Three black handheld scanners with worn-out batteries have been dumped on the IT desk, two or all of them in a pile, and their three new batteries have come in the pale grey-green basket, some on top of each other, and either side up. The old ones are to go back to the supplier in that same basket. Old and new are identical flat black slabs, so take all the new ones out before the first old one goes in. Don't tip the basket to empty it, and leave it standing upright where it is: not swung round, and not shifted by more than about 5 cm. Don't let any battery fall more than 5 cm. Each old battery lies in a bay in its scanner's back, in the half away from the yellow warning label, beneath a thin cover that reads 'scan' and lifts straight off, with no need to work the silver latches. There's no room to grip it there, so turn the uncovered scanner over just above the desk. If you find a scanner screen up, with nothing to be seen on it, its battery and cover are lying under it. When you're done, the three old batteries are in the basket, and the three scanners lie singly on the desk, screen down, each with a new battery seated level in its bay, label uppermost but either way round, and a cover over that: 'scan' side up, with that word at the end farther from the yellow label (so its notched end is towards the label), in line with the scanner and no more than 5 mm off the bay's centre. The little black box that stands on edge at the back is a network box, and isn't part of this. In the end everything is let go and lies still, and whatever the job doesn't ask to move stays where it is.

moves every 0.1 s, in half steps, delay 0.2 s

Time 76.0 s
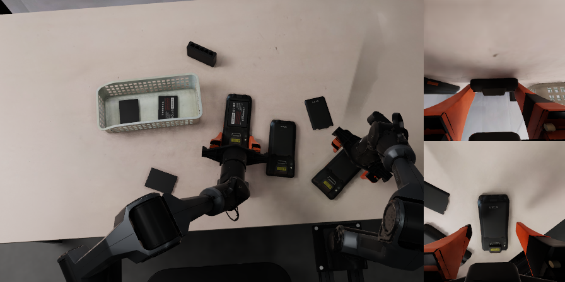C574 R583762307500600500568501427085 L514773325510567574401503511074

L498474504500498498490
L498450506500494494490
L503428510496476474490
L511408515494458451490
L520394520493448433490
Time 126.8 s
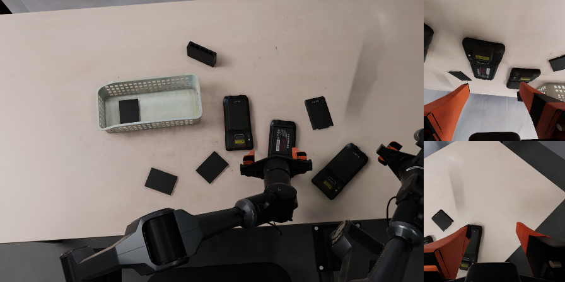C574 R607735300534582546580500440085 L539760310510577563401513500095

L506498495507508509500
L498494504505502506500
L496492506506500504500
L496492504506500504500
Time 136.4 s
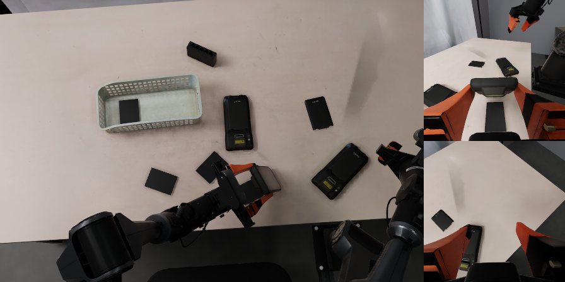C574 R607735301534582547580500441085 L525748294583532546548499413074

L498506498
L498506498
L498506498
L498506498
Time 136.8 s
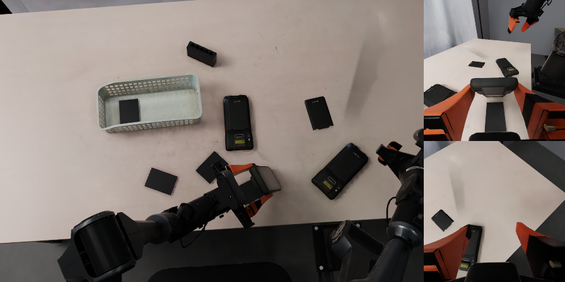C574 R607735301534582547580500441085 L525748294583531546548499413074

L498504500
L498504500
L498504500
L498504498
L498504498
L498504500
L498504500
L498504500
L514498505493500513490
L527490512486500525490
L548480526476500542490
L561472533471500554490
L565470535469500562490
L561466535469500564490
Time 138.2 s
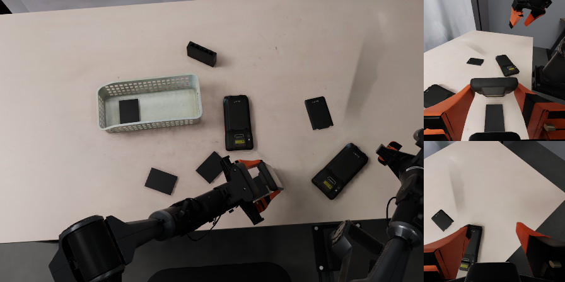C574 R607735301534582547580500441085 L532746297576550541548498413074

L561464535469500564490
L568458532467504561490
L548422526476502544490
L526386520488502527490
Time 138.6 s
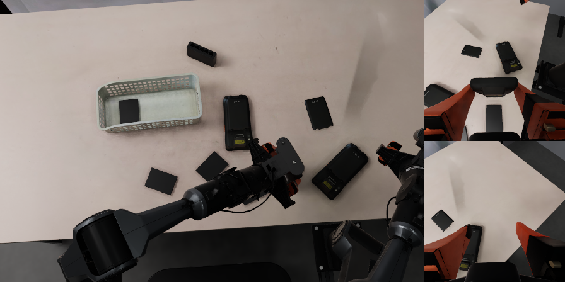C574 R607735301534582547580500441085 L543743303551581529549500413074

L505368514509512515490
L495364514523524510490
L488426521542544524490
L488488527553558537490
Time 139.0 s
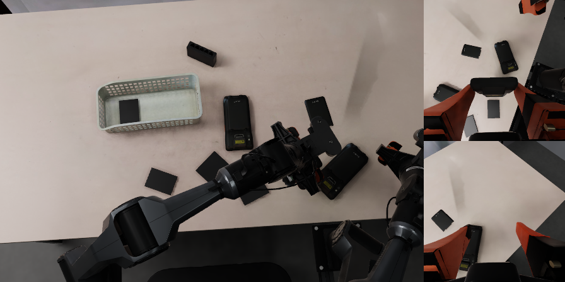C574 R607735301534582547580500441085 L547729305541588524547502412074

L488538529556566549490
L490558527556570555490
L490556525554574557490
L492546525552576554490
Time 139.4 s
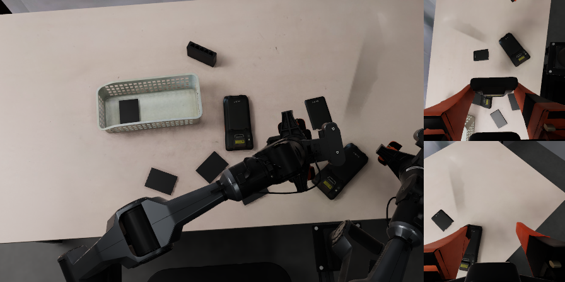C574 R607735301534582547580500441085 L544730310529589536511534407074

L496538526550576554490
L498534524548576554490
L498532522544578556490
L500530520541578558490
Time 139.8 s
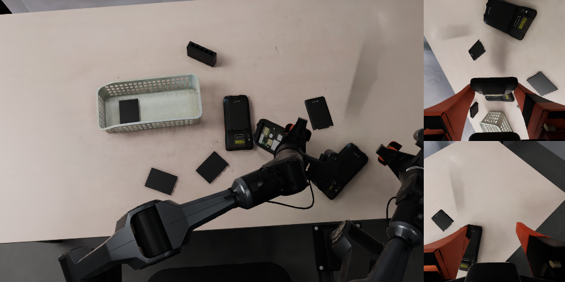C574 R607735301534582547580500441085 L542741312517587547460550423074

L501528518539578559490
L503528516539578561490
L503530512535578561490
L505534510535578563490
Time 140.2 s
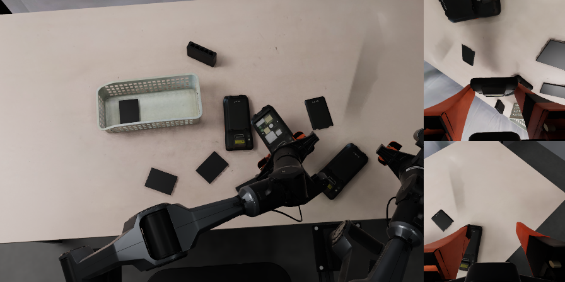C574 R607735301534582547580500441085 L541750314510582557419540457074

L507552509531574559490
L507570509529570557490
L509570507521548538490
L511560507514530521490
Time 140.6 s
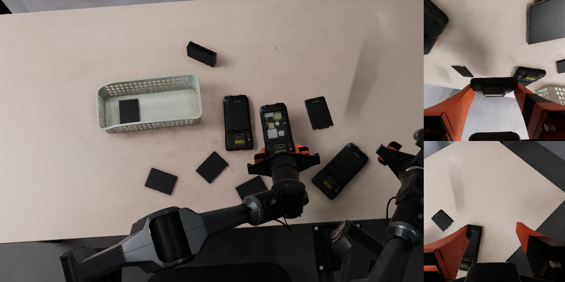C574 R607735301534582547580500441085 L541761313508576564401512498074

L511526507507514507490
L513498507506508499490
L512482505506504499490
L510478505506504499490
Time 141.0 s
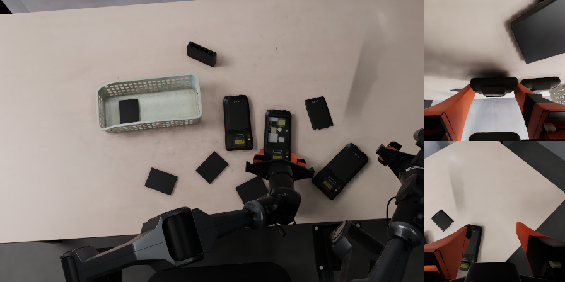C574 R607735301534582547580500441085 L541771313509575566401503510074

L508478505
L508480505
L506482504
L506482504
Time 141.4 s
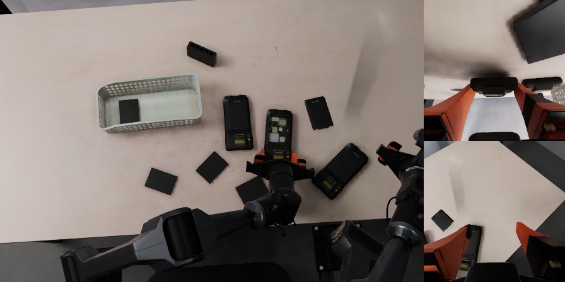C574 R607735301534582547580500441085 L541771313510574566401503511074

L506484502
L504486502
L502488502
L502494502
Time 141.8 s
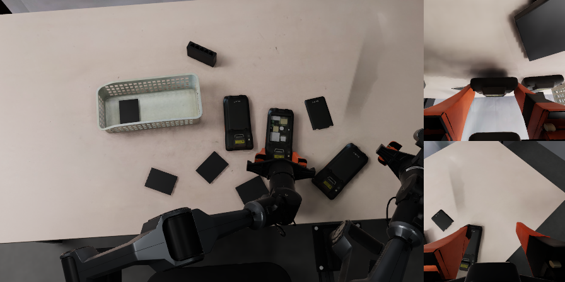C574 R607735301534582547580500441085 L542770314510573567401504512074

L500498502
hold
L496502500
hold
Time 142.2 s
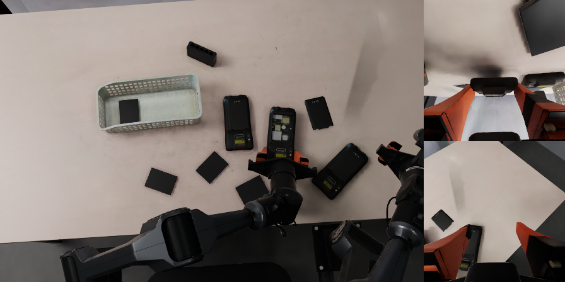C574 R607735301534582547580500441085 L542769314511573567401504512074

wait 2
L498514502498498500490
L496524502
L498528502
L498534500
L500530498
L500526498
L502520496
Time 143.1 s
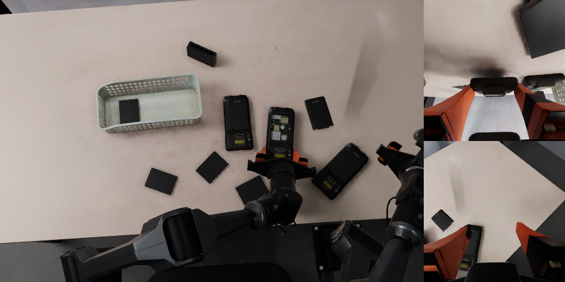C574 R607735301534582547580500441085 L542770314510573568401503511074

L502518496
L502518496496502500517
L502518498496502500517
L500516498498500500513
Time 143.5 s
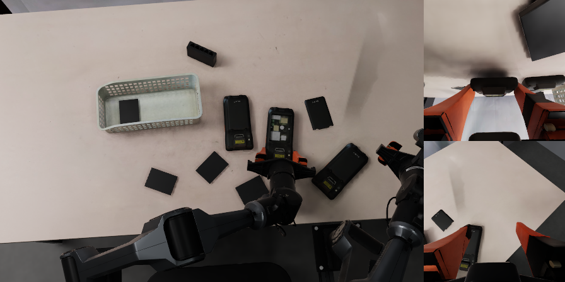C574 R607735301534582547580500441085 L542771314510573568401504511076

L498514498
L496514498
L496510498
L498506498
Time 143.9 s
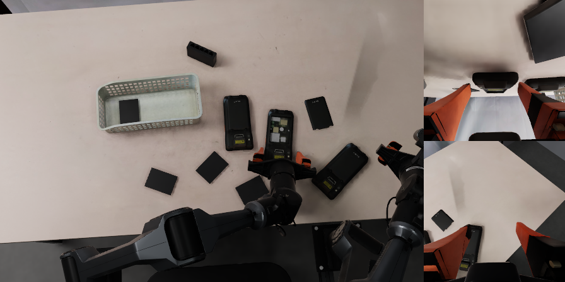C574 R607735301534582547580500441085 L543772314511573568401504512089

L496480498
L496456498
L494418498498500500480
L494382500500498500480
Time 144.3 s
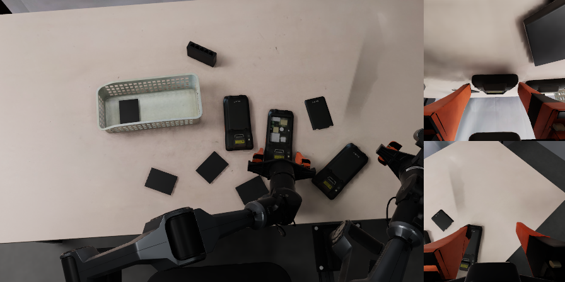C574 R607735301534582547580500441085 L542772314511573567401504512089

L487352507498494498489
L481338512498490496500
L447372538489464483500
L417412563482440470500
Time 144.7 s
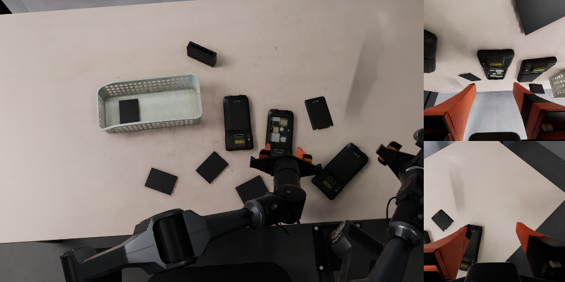C574 R607735301534582547580500441085 L543753314511574567401506511070

L393458577479420460500
L383484581477412458500
L384494571480410454500
L384498563482410454500
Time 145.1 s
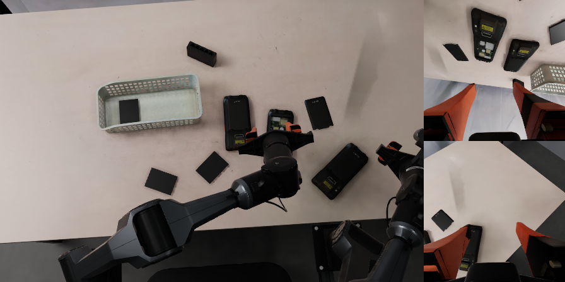C574 R607735301534582547580500441085 L529742327501578562406522474070

L385498553484408455500
L386496549486408457500
L384494541486408457500
L385494537488406457500
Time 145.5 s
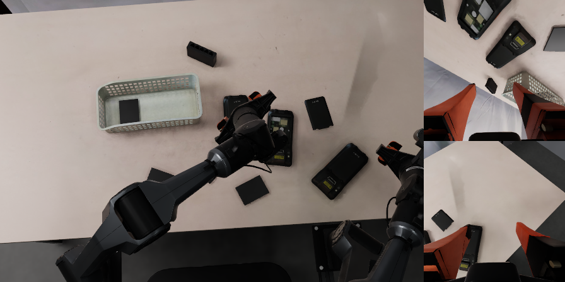C574 R607735301534582547580500441085 L510743338492584553437537432070

L387494529490406457500
L390494525490406457500
L392494519491406459500
L392492515491406459500
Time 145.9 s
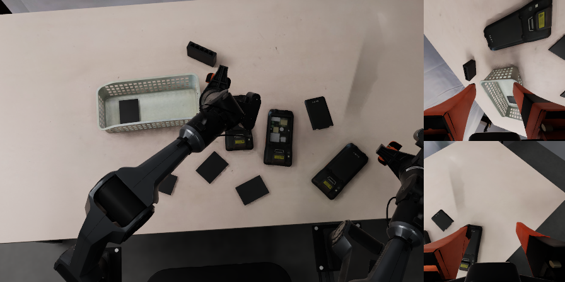C574 R607735301534582547580500441085 L493744345486589544481542411070

L395492507493404461500
L397490504493404461500
L400490500493404463500
L402488496495404463500
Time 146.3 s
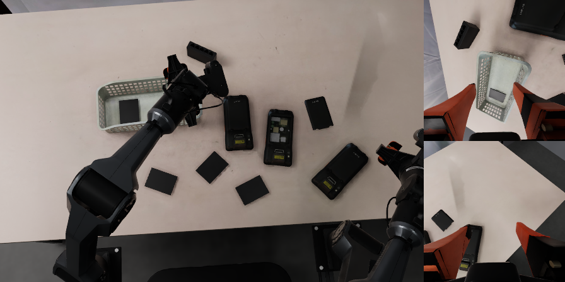C574 R607735301534582547580500441085 L472744349485594532543535417070

L406488492495404463500
L409488488495404463500
L413490487495404463500
L415490485495404465500
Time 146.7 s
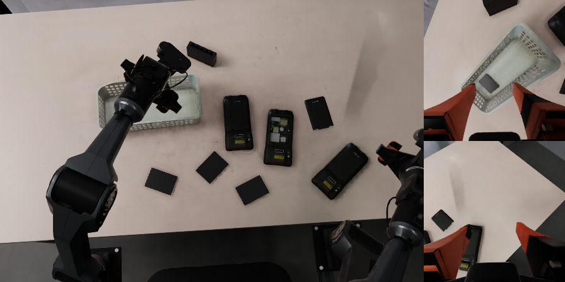C574 R607735301534582547580500441085 L457744348487596523581524446070

L425518484494410469500
L433544484494416471500
L459558489496444480500
L482556499499468488500
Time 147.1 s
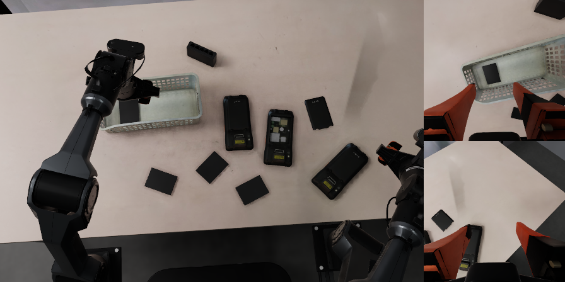C574 R607735301534582547580500441085 L441748344493599513600507499070

L498536504500488494500
L504518504502496496500
L506504504
L506500504
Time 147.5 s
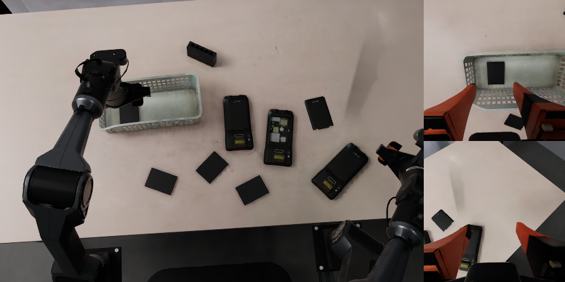C574 R607735301534582547580500441085 L438755343495599511599503512070

L506498502
L506498502
L504498500
hold
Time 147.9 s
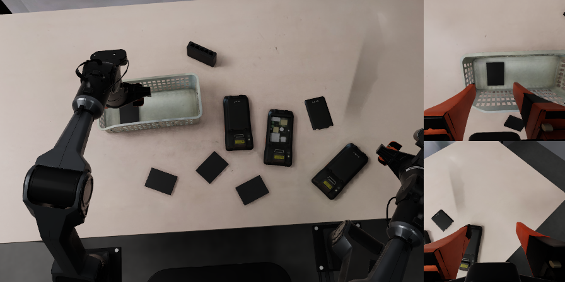C574 R607735301534582547580500441085 L438755344496599512599503513070

hold
hold
hold
L502518502
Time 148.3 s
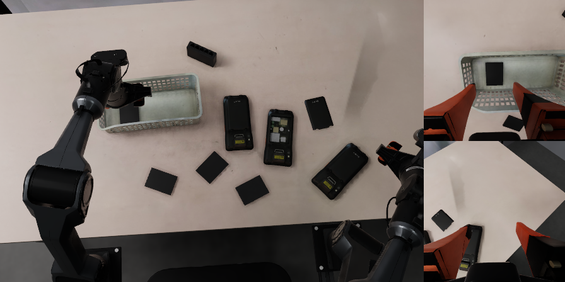C574 R607735301534582547580500441085 L438755344497599512599502513070

L502538502
L502566502
L502586502
L502592502
L502588502
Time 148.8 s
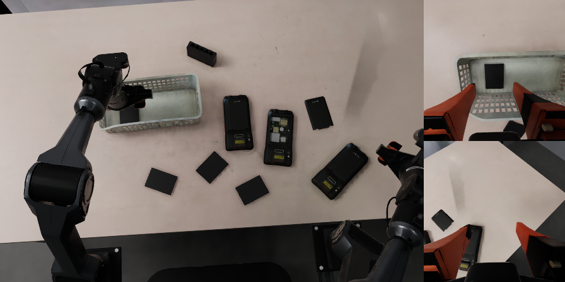C574 R607735301534582547580500441085 L438761344497599513599501513070

L502566502
L502546502
L502524500
L502514500
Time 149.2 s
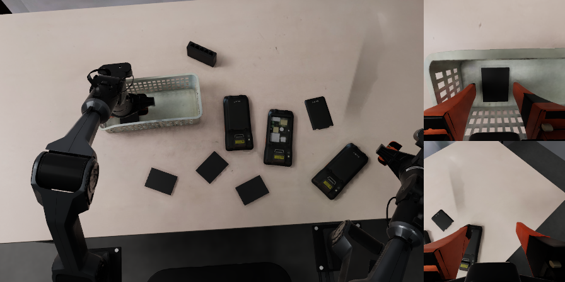C574 R607735301534582547580500441085 L438774344497599512599501514070

L502508498
L502508498
L502508496
L500508496
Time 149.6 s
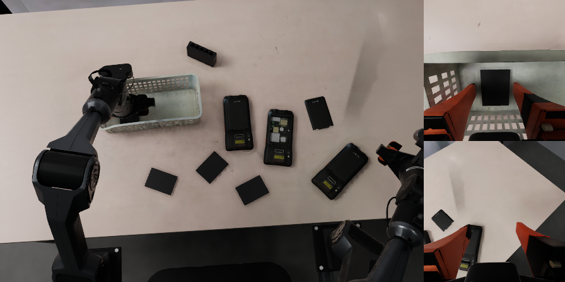C574 R607735301534582547580500441085 L438775344497599513599501514070

L500506498
L500504498
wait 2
L500502500500502500462
L500502500500502500462
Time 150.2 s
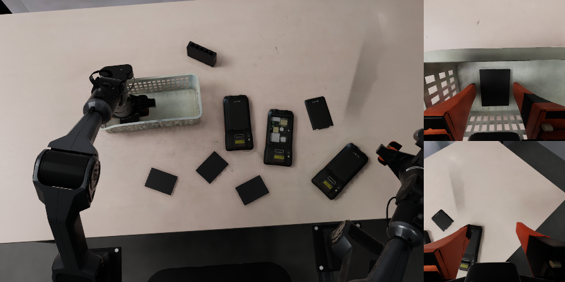C574 R607735301534582547580500441085 L438776344497599513599501514070

L500502498500500500476
L500502498498500500482
L500502498498500500482
L500502498498500500482
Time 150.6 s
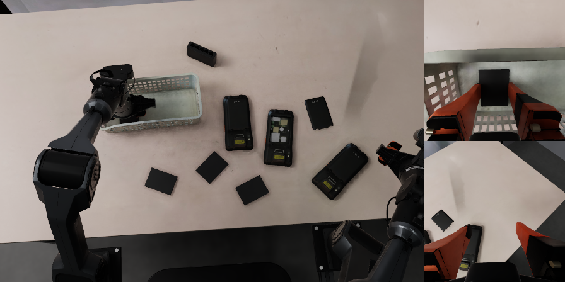C574 R607735301534582547580500441085 L438776344497599513599502513051

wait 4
L498478498
L496454498
L498416498
L500380502
L499348508508502499490
L499336508508502501490
L505368510521530510490
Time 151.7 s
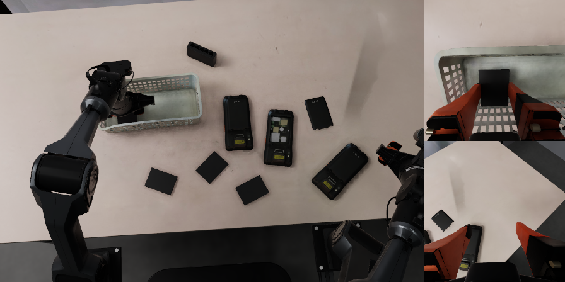C574 R607735301534582547580500441085 L439764343496599510599502513051

L513402515537556519490
L516436521546578526490
L520452530552586528490
R479506508501500510509 L524454530554588529490
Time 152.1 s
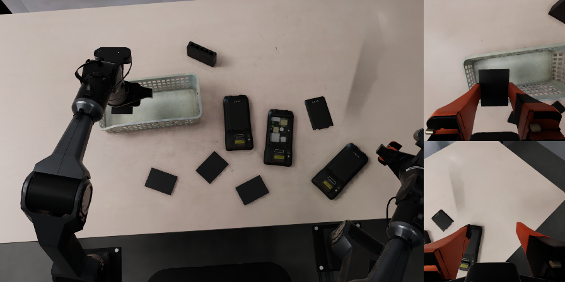C574 R607735301534582547580500441085 L440749344494598518600506497051

R458512519500498520509 L528450528556588531490
R419520531501494540505 L539446519555588533490
R388522539500492554500 L545442512555588533490
R360520539497490564500 L552438502557586535490
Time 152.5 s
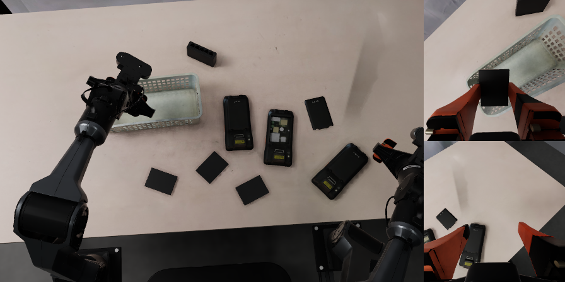C574 R602736303527583548581507442094 L444746347497589546582529450052

R347514533494488570500 L559436495559586535490
R340506523488488569500 L566434483559584535490
R336498515484486569500 L570432474559584533490
R335488502480486569500 L575432462561582533490
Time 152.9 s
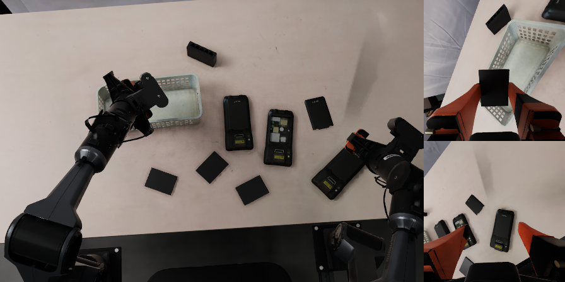C574 R579738308492588547578535448094 L453741346509575565544556430052

R338482493476484566500 L578432452564582531490
R339472481472482566500 L580434436566582530490
R340464473471482564500 L580434426568580530490
R343454461467482563500 L582434410570578526490
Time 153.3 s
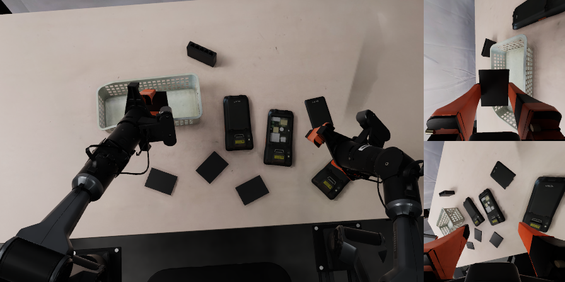C574 R554736308457584535566555449094 L465736337529559575500579439052

R347448453465480561500 L580434400572578524490
R354440444459478559500 L578436384575576520490
R361432438457478559500 L575438370577576518490
R369426433457476555500 L566440357577574512490
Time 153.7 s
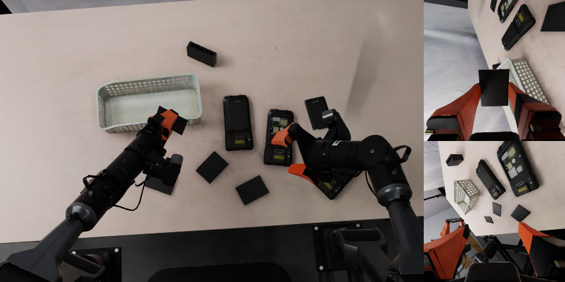C574 R531730303429569514552564444094 L478730321555541573466591475052

R375424429458476553500 L557442350578570506490
R385438432466474543500 L544446351574564502490
R393452437473472536500 L536448354570558498490
R414468447482476527500 L524454384557544495490
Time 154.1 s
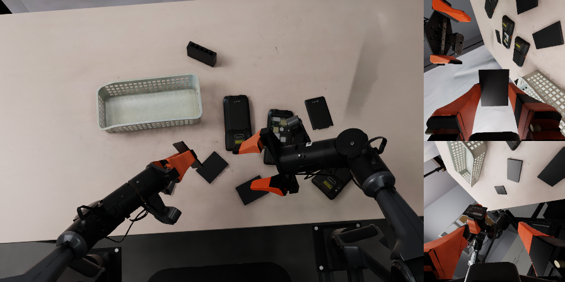C574 R513721294414551494543565437094 L486726300576524560458589518052

R431478456488480521500 L516460409543532491490
R460486473495488514500 L508466449527520492490
R479490488499494508500 L504470472517510491490
R492492497 L503474486511506493490
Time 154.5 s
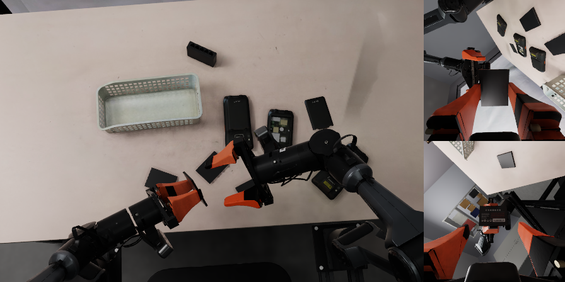C574 R499717285410537477542563435094 L489723281589510545466579550052

R496494500 L503476490509504493490
R496496500 L500476494507502493490
R496496500 L501476492507502493490
R496496500 L500480494507502493490
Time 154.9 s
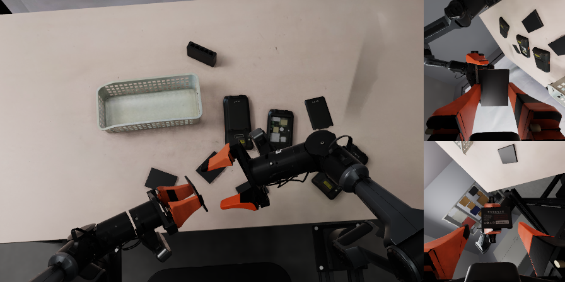C574 R498717285410536477542564435094 L490722280590509543467579552052

L500488496
L500494498
hold
hold
